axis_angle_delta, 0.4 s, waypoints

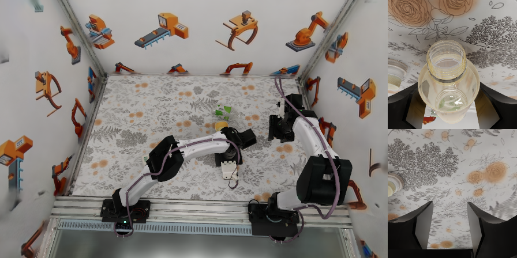R 299 -335 102, 32 -3 -95, -10 -100 0, 49. L 269 -119 37, 17 -4 -98, -11 99 -6, 61. Camera -135 6 942, 49 2 -87, 3 -100 -1

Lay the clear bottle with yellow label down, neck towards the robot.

right position: 0.0 0.0 0.0; gripper: 5.0
left position: -0.1 1.3 -1.3; rotation: 0.91 0.34 -0.23 4.5; gripper: 5.8
